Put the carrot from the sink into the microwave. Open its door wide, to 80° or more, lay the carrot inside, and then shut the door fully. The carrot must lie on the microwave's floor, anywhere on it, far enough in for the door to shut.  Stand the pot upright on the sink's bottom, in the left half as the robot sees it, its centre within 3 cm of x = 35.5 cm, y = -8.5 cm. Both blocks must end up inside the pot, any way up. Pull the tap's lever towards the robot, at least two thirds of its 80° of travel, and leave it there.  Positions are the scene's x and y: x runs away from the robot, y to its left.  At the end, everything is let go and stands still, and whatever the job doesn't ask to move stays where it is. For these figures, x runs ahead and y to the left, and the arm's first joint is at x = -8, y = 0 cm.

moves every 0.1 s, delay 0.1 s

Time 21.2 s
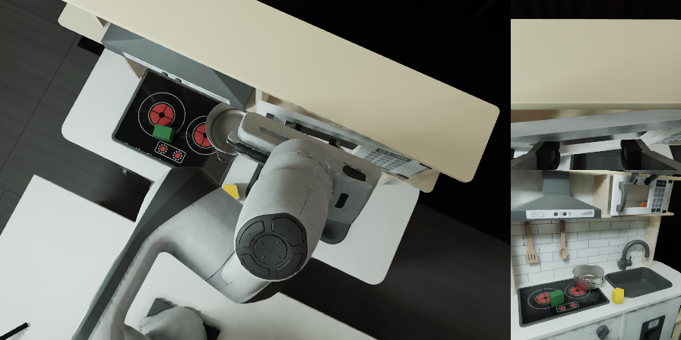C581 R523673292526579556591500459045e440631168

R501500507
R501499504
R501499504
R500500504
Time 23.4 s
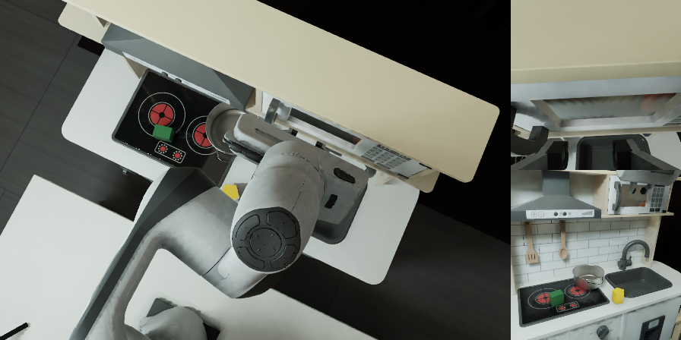C581 R520684290522582552589505455033e440631169

R478556501493508512500
R474554506493509511500
R473553507493511510500
R470553510494512508500
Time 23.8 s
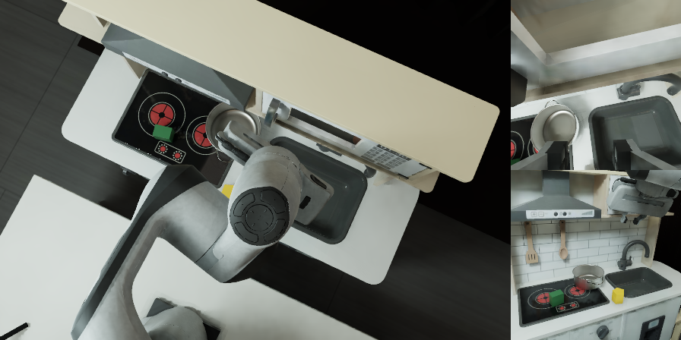C581 R510707290513590541582514444033e443629175

R470552512494512507500
R472548514495511505500
R475545514496511504500
R481536513497511504500
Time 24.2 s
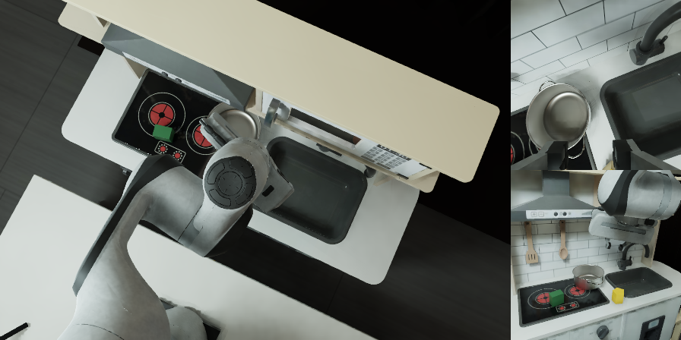C581 R498728295509595531570516430033e447626188

R485531511497510504500
R490523510498509503500
R492520509498508503500
R496511504499504501500
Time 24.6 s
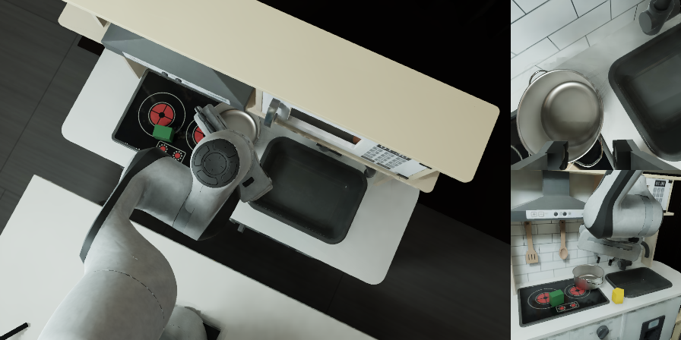C581 R492740299508596527558517421033e451625200

R500503501
hold
hold
hold
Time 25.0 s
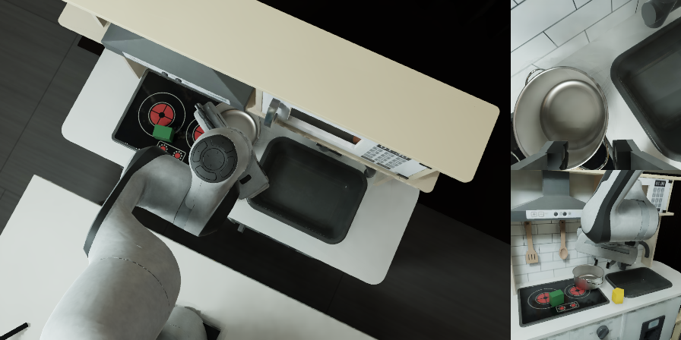C581 R491742300508596526557517420033e452625203

hold
hold
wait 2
R507510501
R515520502
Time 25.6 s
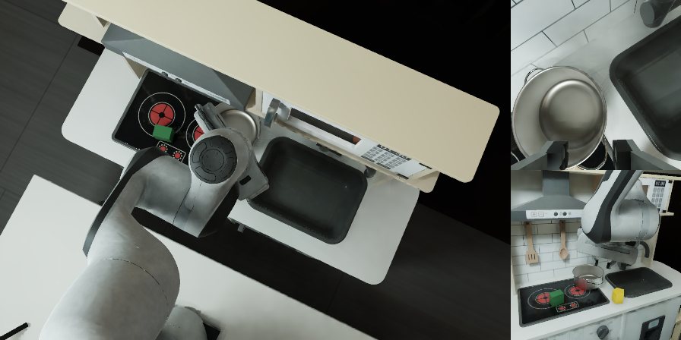C581 R491742300508596526557517419033e453625204

R518527505
R515525507
R506517507
R502513505
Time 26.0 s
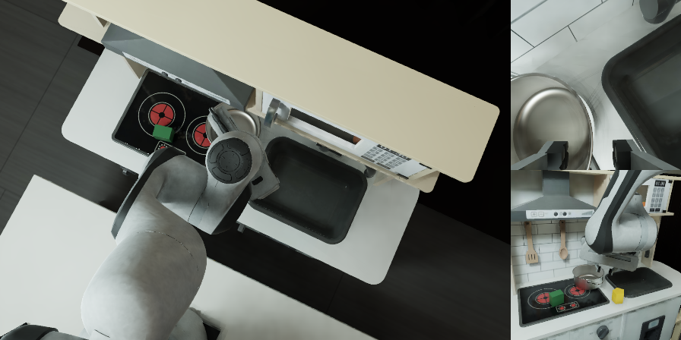C581 R497751301508596526557517419033e460626212

R501512504
R502511504
R503507503
R502503502
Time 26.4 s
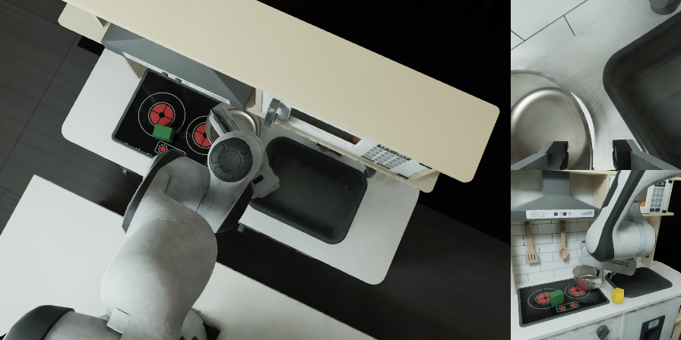C581 R497756302508596526557517419033e464628216

hold
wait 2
R500501501500500500494
R500501501500500500494
R500500501500500500489
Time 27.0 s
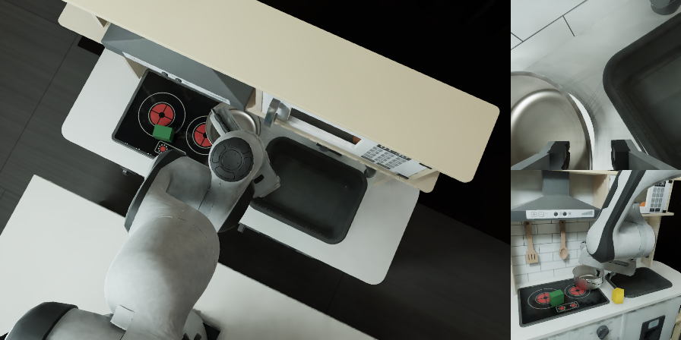C581 R497756302508596526557517419026e464628217

R501500501500500500489
R500500500500500500489
R500500500500500500495
R500500500500500500495
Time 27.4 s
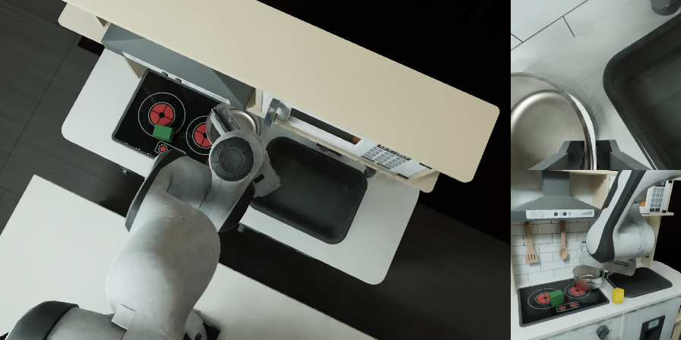C581 R497756302508596526557517419006e464628217

R500500500500500500495
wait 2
R507492497501498500504
R514484494502496499500
R530487489502493499500
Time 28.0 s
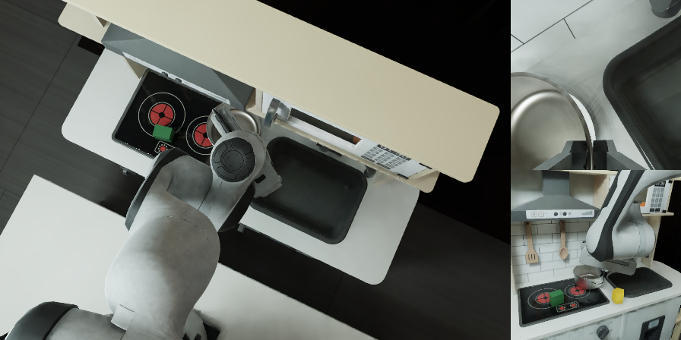C581 R499755302508596527558517421004e464628217

R538498486500490499500
R550500479498484500500
R555493475496479500500
R550490471496478500500
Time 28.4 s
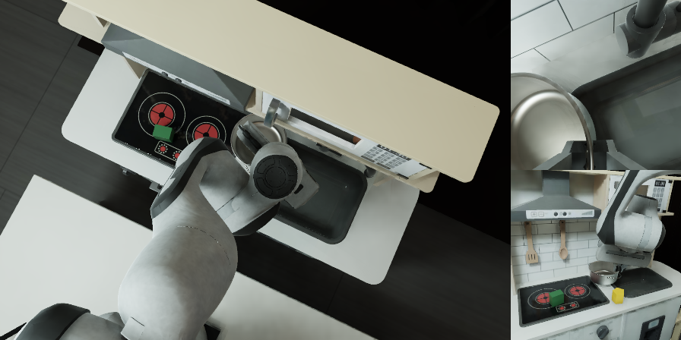C581 R516753295505596527572515433004e466627214

R543496469496479498500
R531504475497482497500
R526506480498485497500
R519505487499488497500
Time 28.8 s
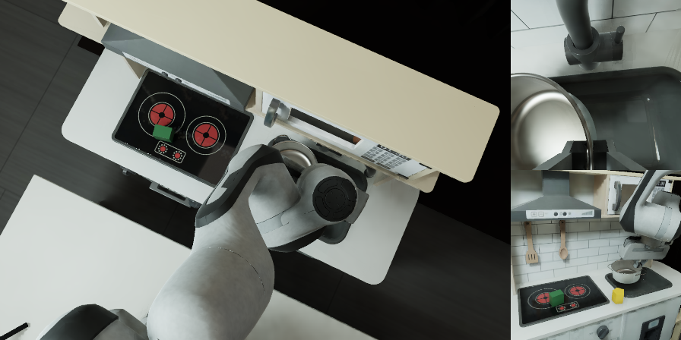C581 R533752284501597523589510455004e469627212

R515505489500490497500
R508502495500494499500
R503501499
R500499501
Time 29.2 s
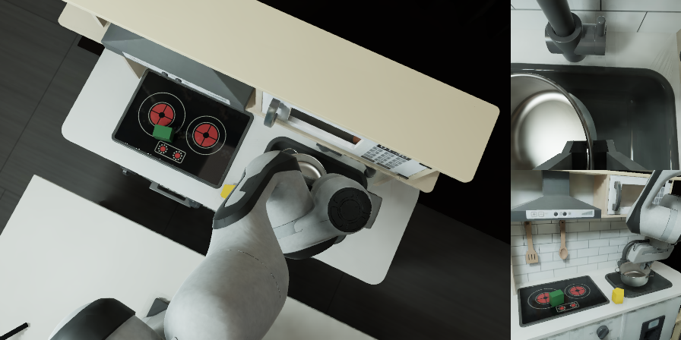C581 R538753280501598522594507466004e472628213

hold
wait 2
R499508500
R499516500
R499528501
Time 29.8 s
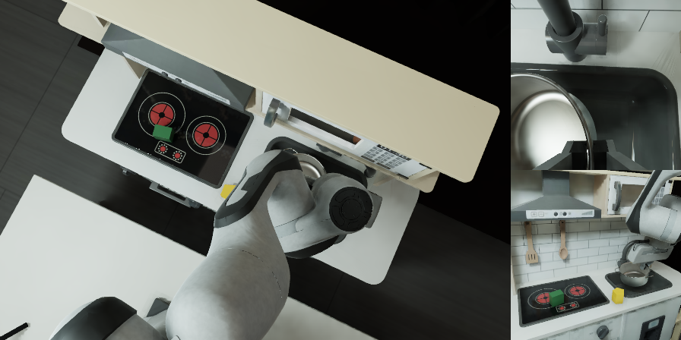C581 R537755280500598522594507466004e473629214

R499532502
R500528502
R501523502
R502514501
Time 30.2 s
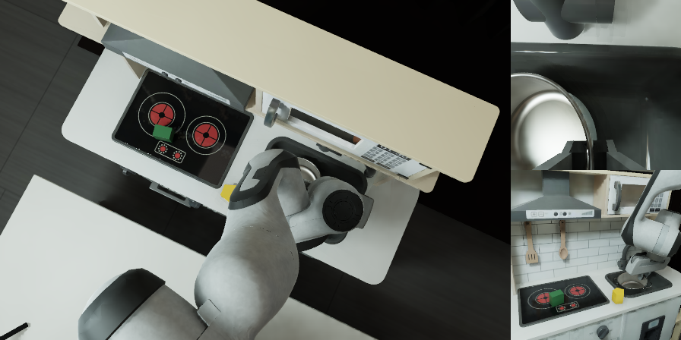C581 R537767280500598522594507466004e480632220

R502509501
R502506500
R502507500
R501506500
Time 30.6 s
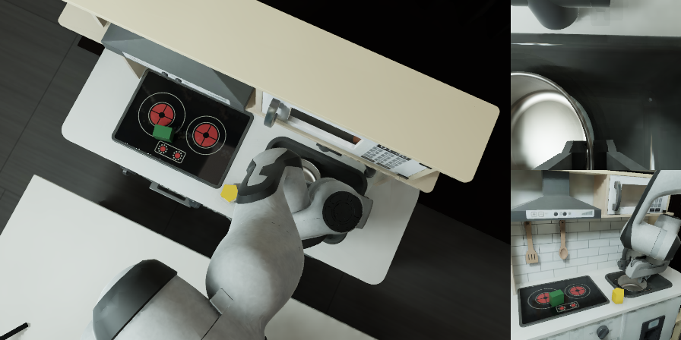C581 R537770280500598522594507466004e483634223

R500504501
R500502501
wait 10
R500501500500500500520
R500501500500500500520
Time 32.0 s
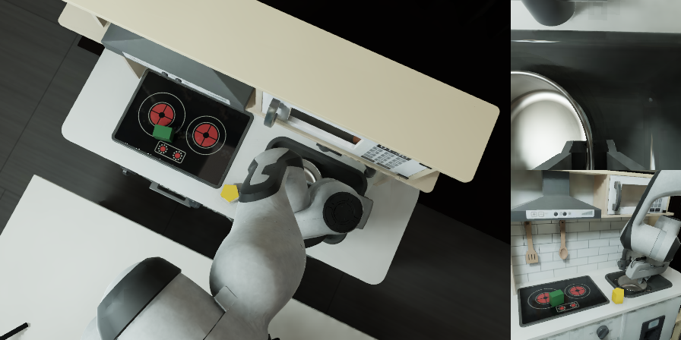C581 R538771280500598522594507466006e484635223

R500501500500500499515
hold
hold
hold
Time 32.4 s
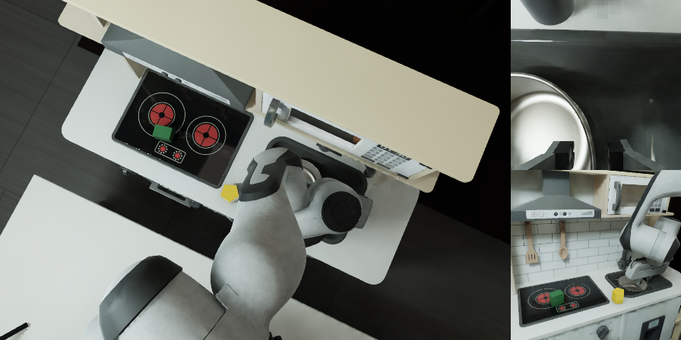C581 R538771280501598522594507466023e483634223

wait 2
R496484498
R492470496498500500500
R468466497494499502500
R447474499491499503500
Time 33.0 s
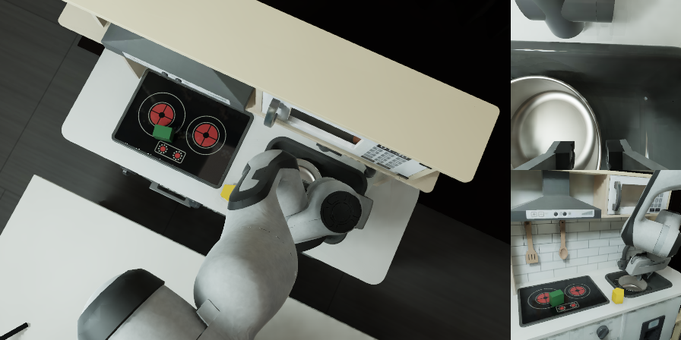C581 R535764279501598521594507467023e477631219

R436481501490500502500
R439478501490501501500
R443476498490502500500
R445476497491503499500
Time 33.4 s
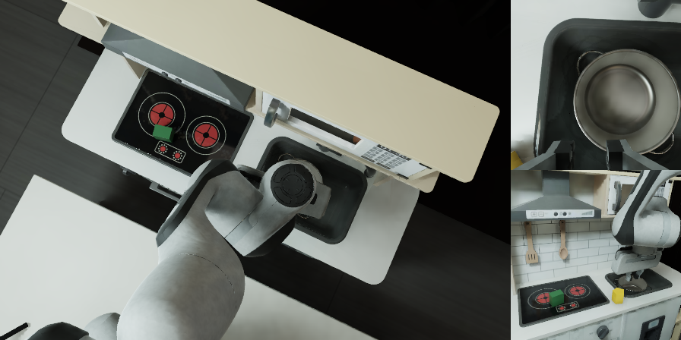C581 R510755280497600507594505466023e462626207

R454481495494503498500
R462485494497502498500
R472490494500502498500
R475492494
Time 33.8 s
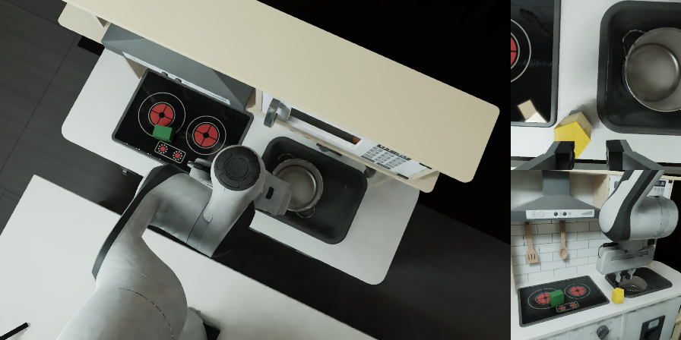C581 R492747278500600500593500463023e450625195

R486495497
R495498499
hold
hold
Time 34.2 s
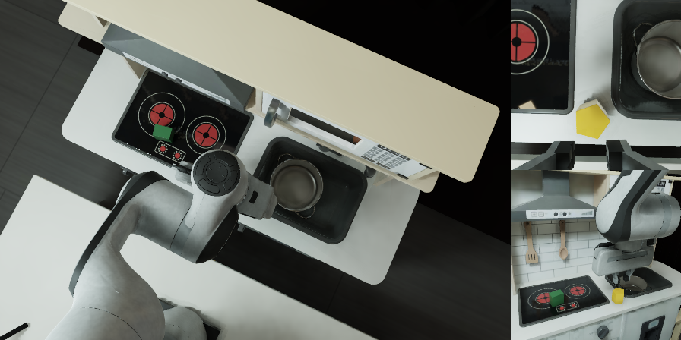C581 R487745276500600501593500462023e446626191

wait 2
R504512507499500500532
R507524513498499501532
R505532508499499500521
R500529499501499499500
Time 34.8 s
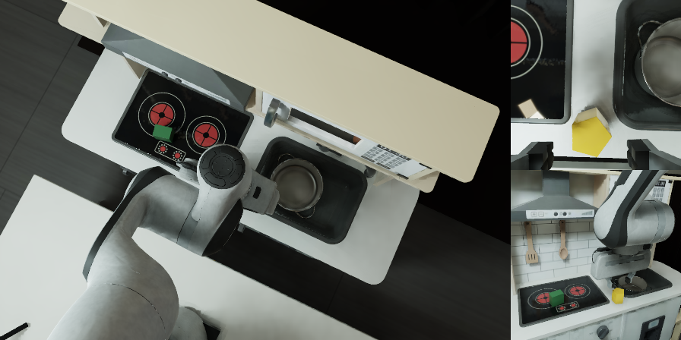C581 R489752279499600499593500463055e451625197

R496519493
R497515497
R500508502
R501503502
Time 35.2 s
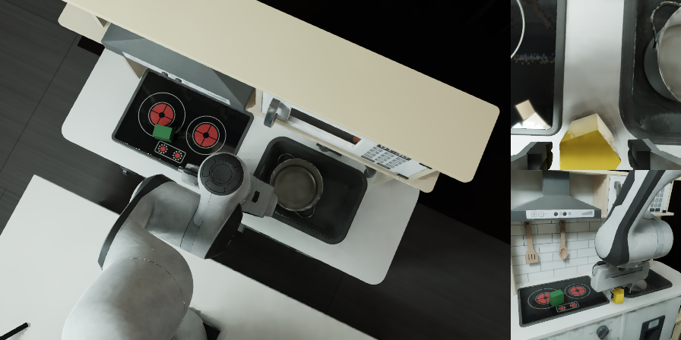C581 R488760278500600500593500464056e455625205

hold
hold
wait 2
R500499499500500500495
R500500499500500500495
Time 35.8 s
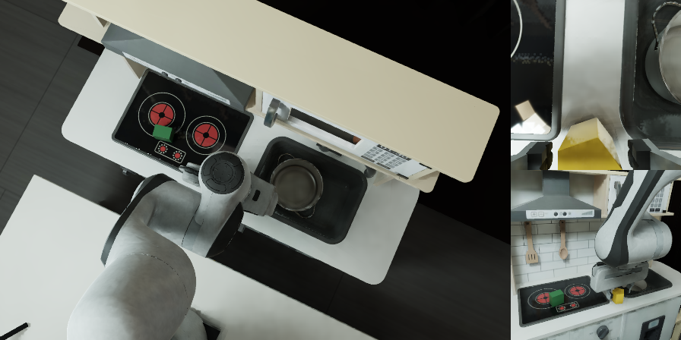C581 R488760278500600500593500464054e456625206

R500500499500500500491
R500500500500500500491
R500500500500500500491
R500500500500500500491
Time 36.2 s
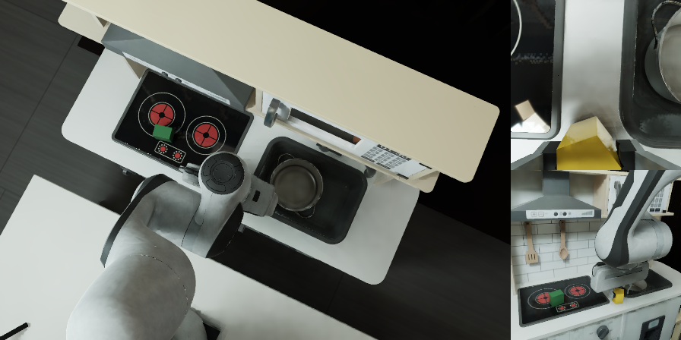C581 R488760278500600500593500464038e456625206

R500500500500500500495
R500500500500500500495
R510491503500502501495
R520483507501503501506
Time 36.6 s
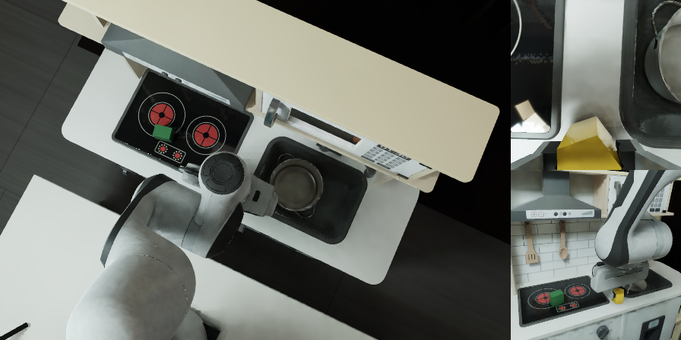C581 R488760278500600500593500463038e456625206

R540485512502506502500
R551497514503509502500
R558507512506511499500
R556508511509512496500
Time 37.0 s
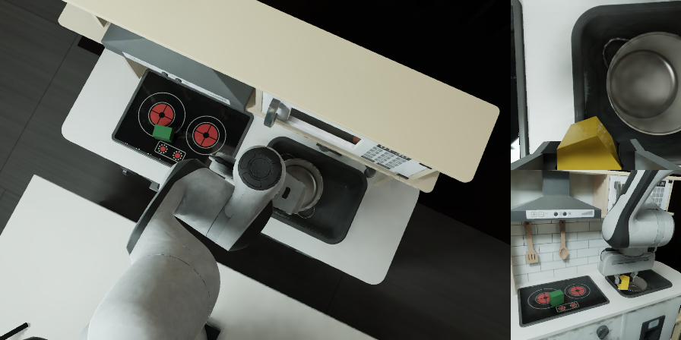C581 R505755282499600504588503453038e460626207

R543506508507510494500
R535508507504509495500
R529507508502507495500
R526506505502505496500
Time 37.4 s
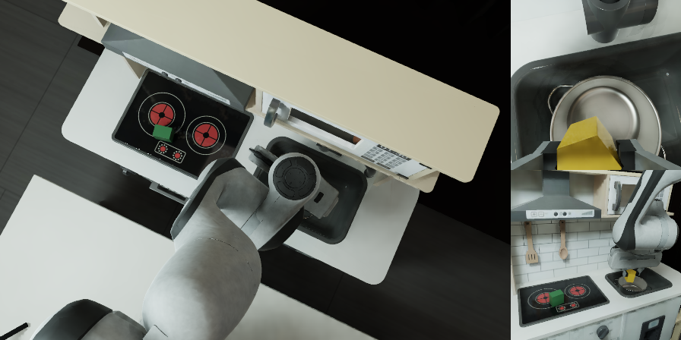C581 R523758286508599513581501441038e469628214

R514502503501502497500
R504501502
hold
hold
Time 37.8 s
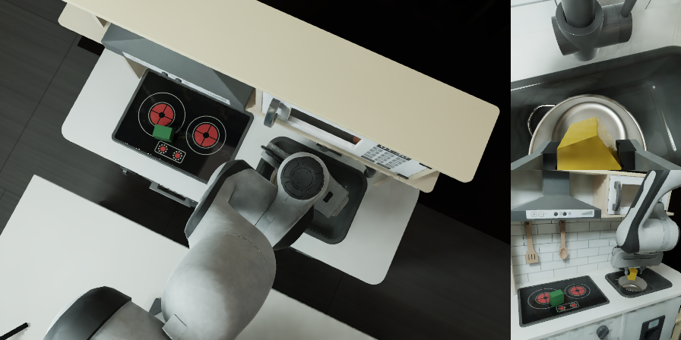C581 R528759287511598514579500439038e473629217

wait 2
R501512502
R501524503
R501532504
R502529504
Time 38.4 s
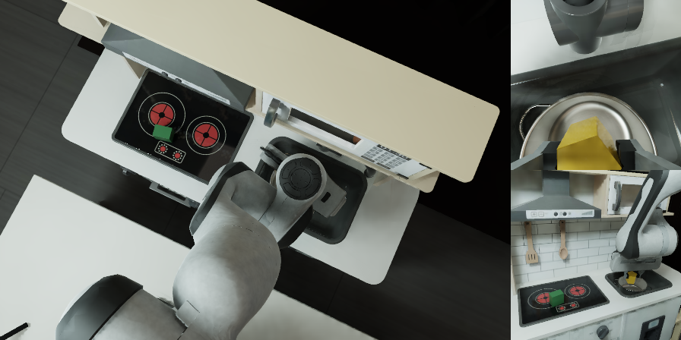C581 R527765287511598514579500439038e476631220

R501518503
R501513502
R501506501
R501502501
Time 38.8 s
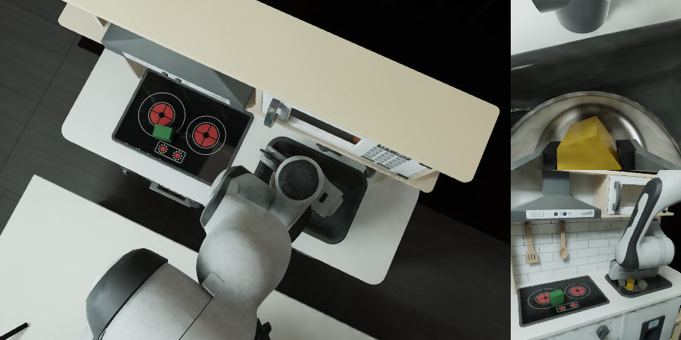C581 R527772288511598514579500439038e481635226

hold
hold
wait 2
R500500500500500501514
R500500500500500501508
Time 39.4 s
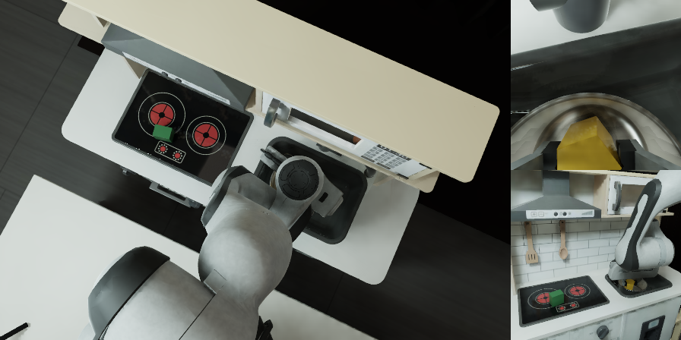C581 R528772288511598514579500439039e481635227

R500500500500500500505
hold
hold
hold
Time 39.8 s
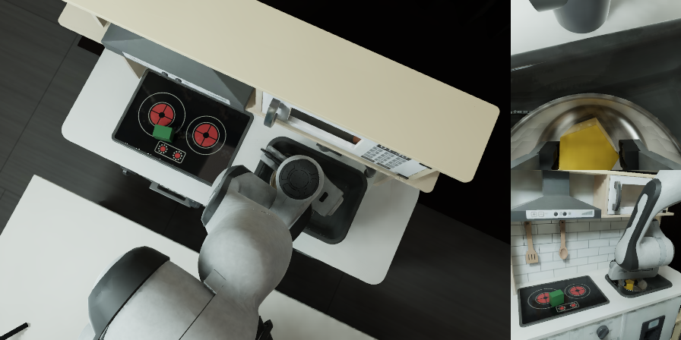C581 R528772288511598514579500439042e481635226

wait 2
R495487501500499499500
R489474502501499497500
R472465504501497495500
R459468504500495494500
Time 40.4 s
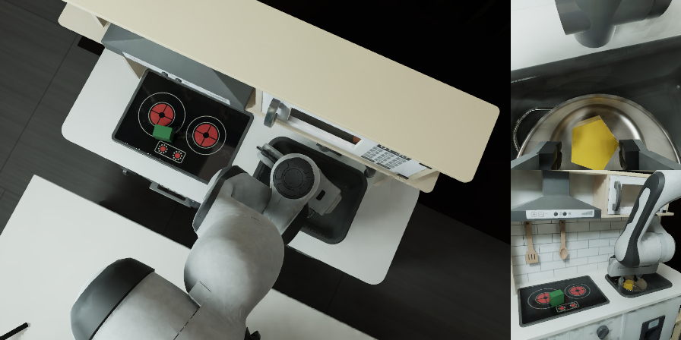C581 R525766289514598515580498440042e476632222

R449476507500493496500
R449478509500492497500
R447482512500490500500
R444484514499489501500
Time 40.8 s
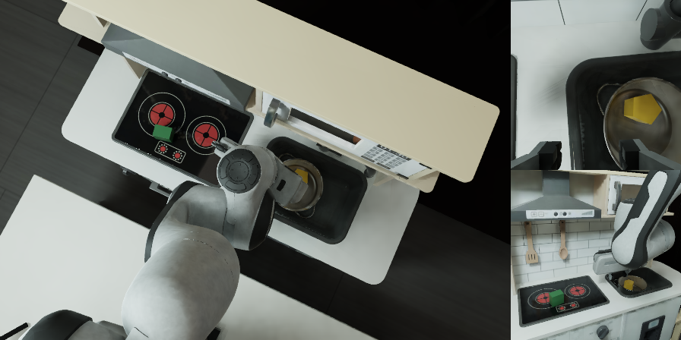C581 R504755292517597518586494450042e464627212

R444487515498489503500
R445487516497488504500
R445489517497487504500
R445490519496487504500
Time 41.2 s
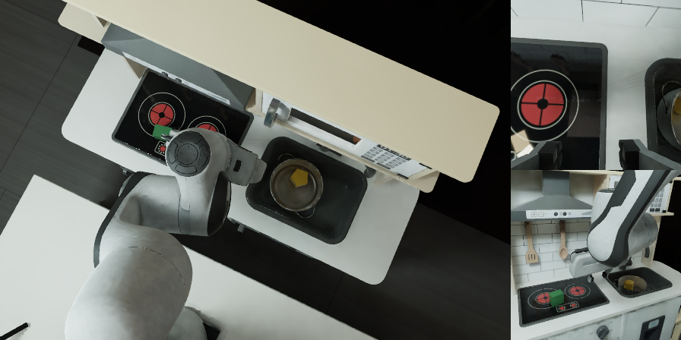C581 R481750299511598518594496466042e458625206

R450492518495488503500
R455493518495489503500
R463495516496491502500
R468497514496492502500
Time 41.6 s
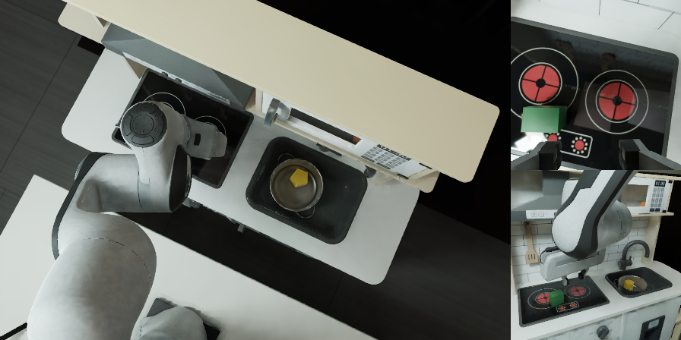C581 R461746306504599514599498483042e455625207

R475497511496494501500
R478497510496495502500
R489499506498498501500
R496500503
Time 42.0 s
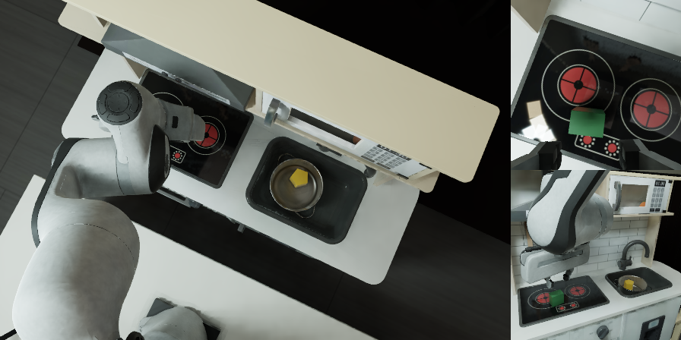C581 R451745310501600509600500491042e454626210

hold
hold
hold
R500515503500506500514
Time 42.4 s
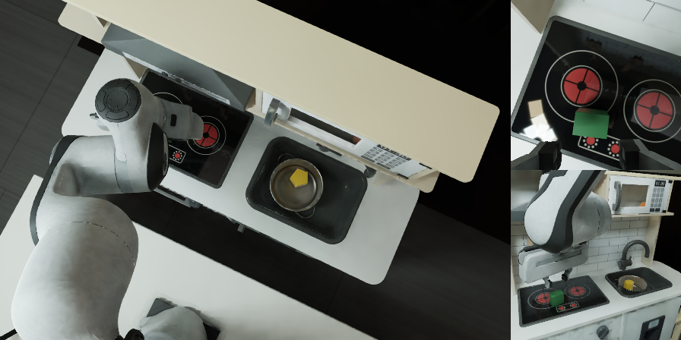C581 R450745310501600509600500491042e454626212

R500529505500513500514
R500534506500510500508
R500526505500504500500
R500514504
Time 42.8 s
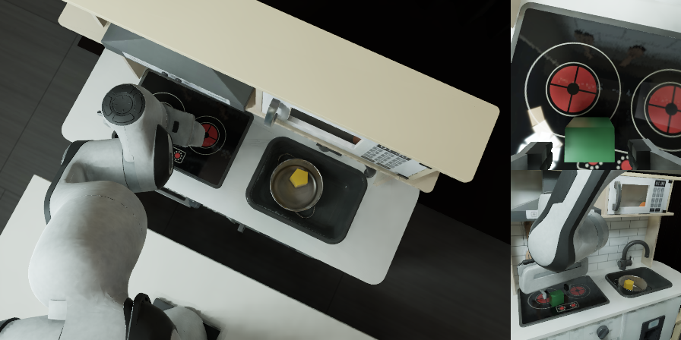C581 R450755311502600509598500479056e455628220

R500513502
R500508502
R501503501
R501498501
